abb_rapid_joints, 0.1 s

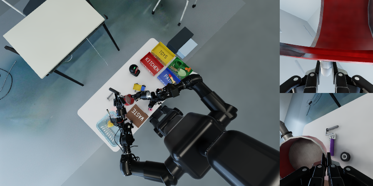R joints 67 -8 13 81 134 4 32, 469 77 213, 57 60 -56, 10 -73 -67, 5. L joints -46 36 -21 -81 61 22 -13, 551 146 321, 86 -50 6, 40 59 -71, 23. Camera 385 66 1047, 7 -7 -100, -71 -71 0
T_ROB_R: MoveAbsJ [66.8,-7.7,12.6,80.6,133.7,4.3,32.1], vmax, fine, tool0;
T_ROB_R: g_MoveTo 5.3;
T_ROB_L: MoveAbsJ [-46.4,35.8,-21.2,-80.5,60.5,21.9,-12.9], vmax, fine, tool0;
T_ROB_L: g_MoveTo 22.7;

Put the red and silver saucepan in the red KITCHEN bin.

T_ROB_R: g_MoveTo 0.0;
T_ROB_L: MoveAbsJ [-46.0,35.8,-21.2,-80.5,60.6,22.1,-13.2], vmax, fine, tool0;
T_ROB_L: g_MoveTo 0.4;
